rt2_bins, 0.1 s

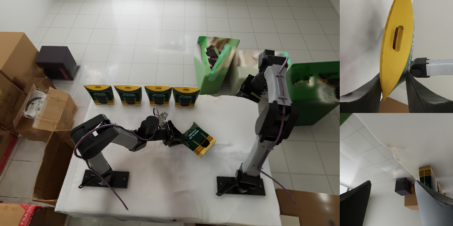R 416 -319 172, 14 8 -99, -85 52 -8, 64. L 184 -44 80, 27 -90 -35, 15 -32 94, 32. Camera -197 -6 959, 51 3 -86, 5 -100 -1

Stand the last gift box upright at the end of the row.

0 128 128 128 128 128 128 66 128 128 128 128 129 128 173
